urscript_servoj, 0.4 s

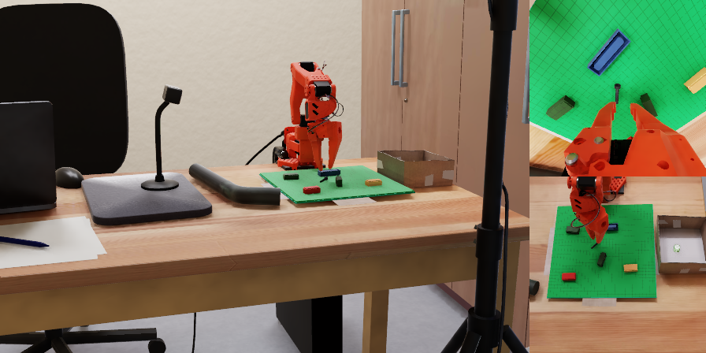R joints 3 -21 39 59 -127, 176 -15 37, 22 -2 -98, 67 73 14, 16. Camera 1508 -502 352, -94 25 -24, 26 97 0
servoj([0.0569, -0.3603, 0.6733, 1.0367, -2.2231])
rq_move(220)

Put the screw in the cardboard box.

servoj([0.0657, -0.3263, 0.6562, 1.0427, -2.2225])
rq_move(221)
